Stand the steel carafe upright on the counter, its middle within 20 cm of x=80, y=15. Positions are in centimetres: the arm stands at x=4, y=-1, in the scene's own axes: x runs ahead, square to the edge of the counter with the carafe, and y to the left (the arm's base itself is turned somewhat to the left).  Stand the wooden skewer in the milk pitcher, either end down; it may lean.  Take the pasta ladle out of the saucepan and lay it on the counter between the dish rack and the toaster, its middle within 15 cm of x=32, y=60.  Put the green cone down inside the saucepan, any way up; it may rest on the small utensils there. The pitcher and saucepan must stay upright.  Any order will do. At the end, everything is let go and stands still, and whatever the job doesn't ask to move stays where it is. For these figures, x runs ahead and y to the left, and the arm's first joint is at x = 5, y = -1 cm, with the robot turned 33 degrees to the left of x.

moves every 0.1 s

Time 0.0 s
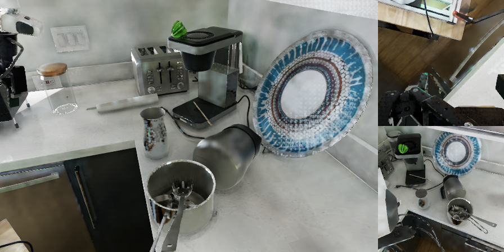C532 R383567385472596491414480547088e354513284

R503501498500502499500
R507501497499505499500
R516503493498512497500
R526505488497519495500
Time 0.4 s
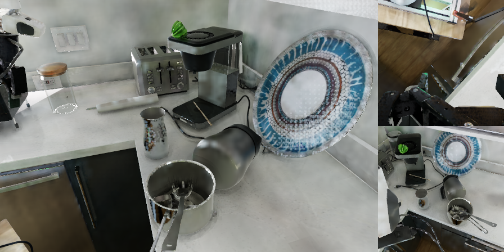C532 R385567385473596491417481552088e353513284

R539507482495527492500
R548509477494534490500
R554508474494538488500
R557508472493541488500
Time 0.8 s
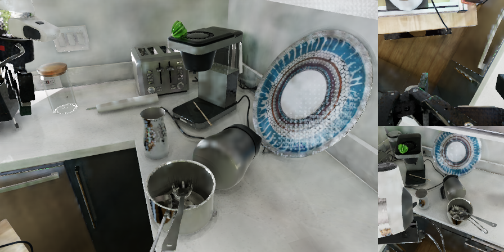C532 R399570379478597492436492576088e349514286

R559507471493542487500
R560506471493542488500
R561505471493542488465
R561505472492542488465
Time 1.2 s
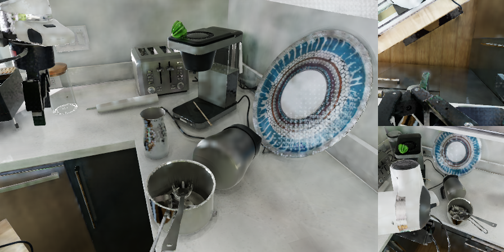C532 R417572371487599493472503596080e344514290

R562505473492542488460
R563505474491542488465
R563505474491542489475
R564503475491542489485
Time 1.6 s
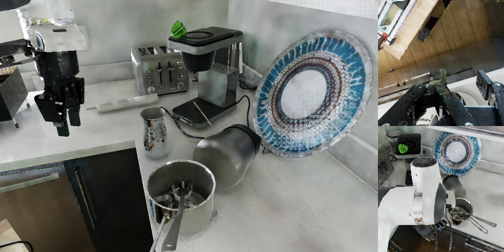C532 R432574364493599490509511599044e343513296

R564502476491542489495
R564501476490542489500
R564502477490542489500
R563503477490542489500
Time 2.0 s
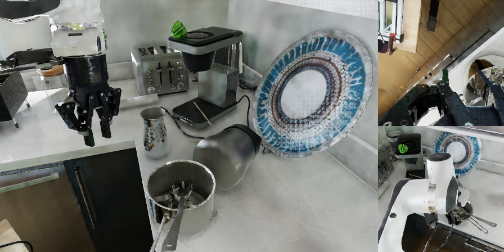C532 R452576354500598482555515582040e348509306

R562505477491542490500
R561506477491541490500
R560507477491541490500
R559508477491542489500
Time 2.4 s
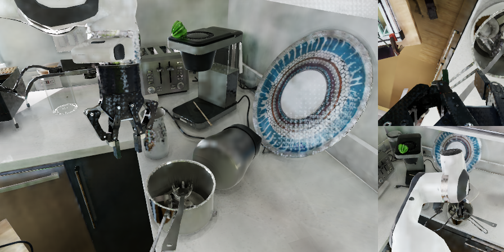C532 R469578347501597474585513551040e359506314

R556511477491541489500
R553512478492541490500
R547514479493537491500
R543514481493534491500
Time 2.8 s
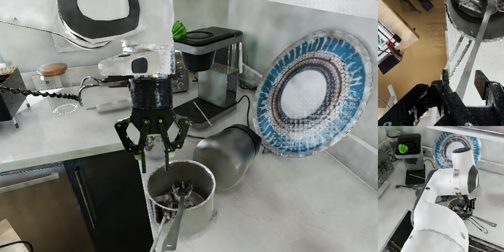C532 R482583339499594467599506513040e371505319

R534517483494527493500
R526520485496521494500
R517519489497513496500
R511516491498507498500
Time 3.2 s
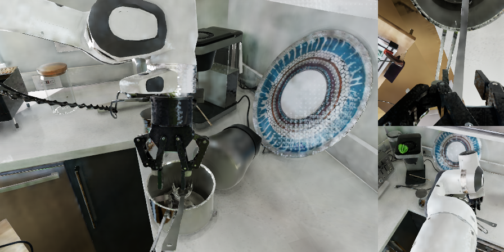C532 R489590335496593464600502493040e380506320

R506508494499504498500
R504503496
R502500497
R501499497
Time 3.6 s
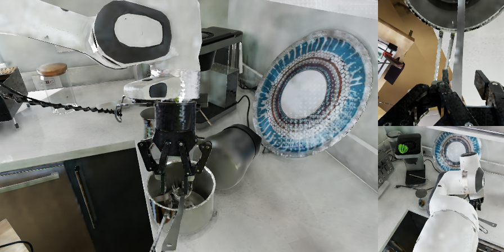C532 R490591334496593464600501491040e381506320

R501499497
R501499497
R501499497
hold
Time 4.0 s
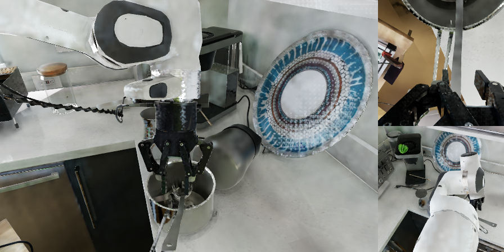C532 R491591334496593463600500490040e381506320

hold
hold
hold
hold
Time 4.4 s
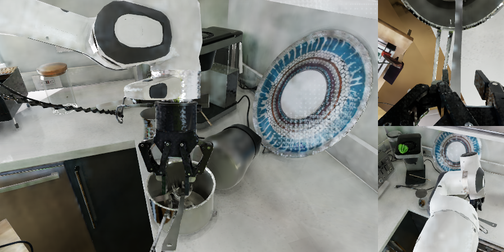C532 R491591334497593463600500490040e381506320

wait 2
R499503498
R500508497
R500518493
R501526490500501501500
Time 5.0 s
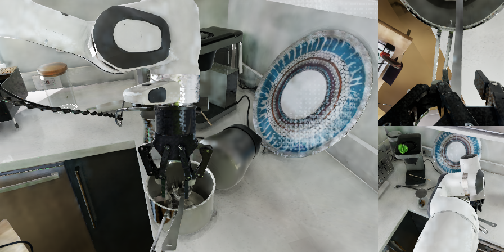C532 R491594333497593463600499490040e381506320

R501530487
R502532487500502501500
R502530488
R503527490
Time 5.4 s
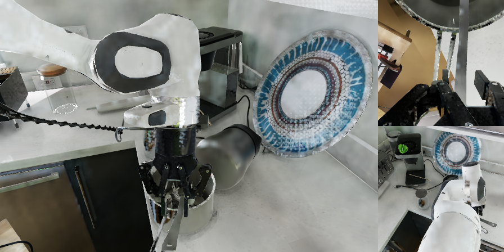C532 R490602329496593463599500489040e382506320

R503522493
R503517495
R503511497
R503507499
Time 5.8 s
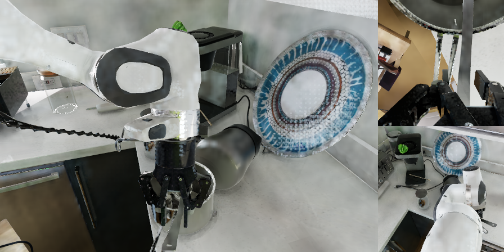C532 R490606327496593463599500489040e382506320

R504504499500501500460
R504504499500501500460
R503499497501500500463
R503495495503500501474
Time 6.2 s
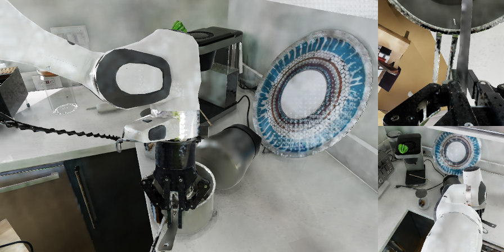C532 R490606327496593463599499489017e382506320

R501483488507500500483
R500470483511500500483
R496457482516499499483
R492448483520498499490
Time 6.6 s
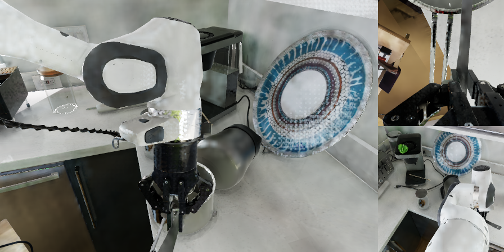C532 R491602322497595469599499487017e379506318

R484447491523498498490
R477449499524498499490
R473457504522498500490
R473465507519497501490
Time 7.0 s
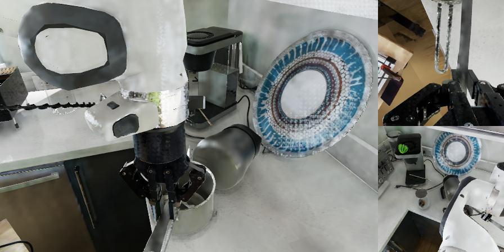C532 R487586318501600492599498486017e367505315

R477476508515497501490
R481484508511497502490
R486492508508497502490
R489495508505497503490
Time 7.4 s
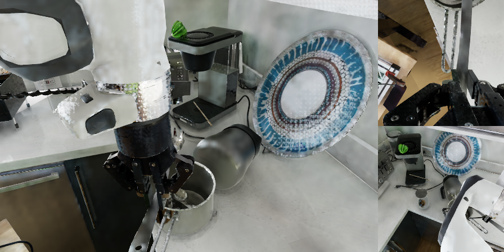C532 R484582319503600500599497487017e362506313

R491497507504498503490
R493497507504498503490
R493497507504498503490
R493496507504498503490
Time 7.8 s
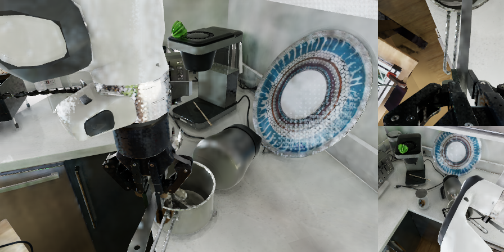C532 R483582319502600501599498487017e361506313

R494496505503498502490
R497495503
R499496502
R501497501
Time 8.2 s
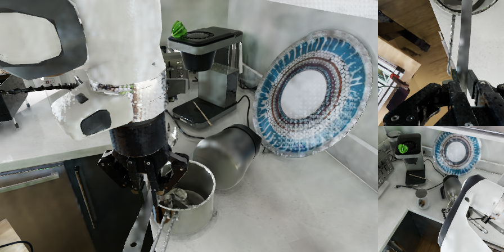C532 R481581320501600504599500489017e361506313

R501499501
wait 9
R500500505500499501490
R498500511500497501490
R493500528500492501490
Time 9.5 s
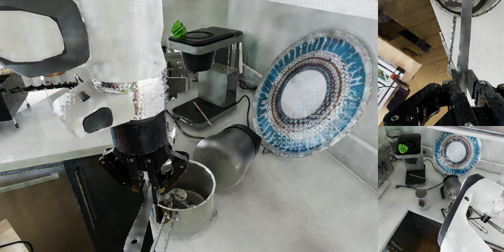C532 R481581322500600504600501490017e361506313

R488500543501488501490
R480501562501483501490
R472501574501479501490
R464503580501478501490
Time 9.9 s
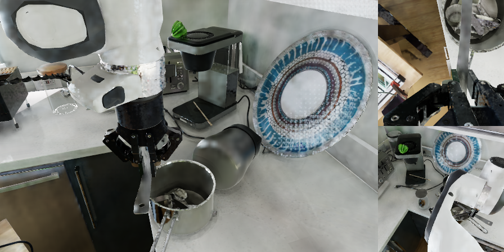C532 R477582341497600505600503507017e361506313

R457505581501478501490
R452508577501479500490
R449510574501479500490
R447512571501480500490
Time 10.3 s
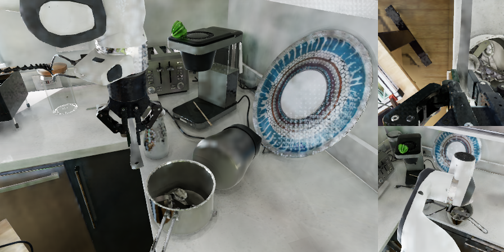C532 R464583367494600505596505529017e359506313

R448514569501481500490
R448516568501481499490
R450518569502481499490
R452521570502480499490
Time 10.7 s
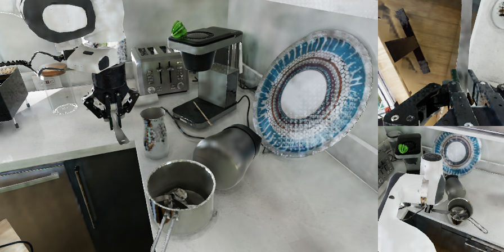C532 R449586386491599504589506546017e358506313

R455524571503480499490
R458527572503478499490
R460528574503477500490
R463528577503474500490
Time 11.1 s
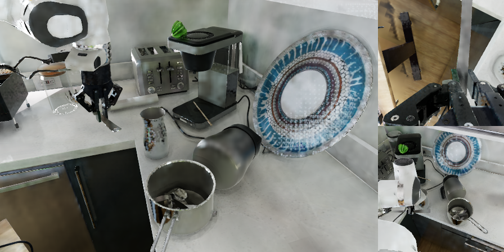C532 R431593410489599503574506567017e363506317

R465528580503472501490
R469530583504468502490
R473533584504465502490
R481535582504461502490
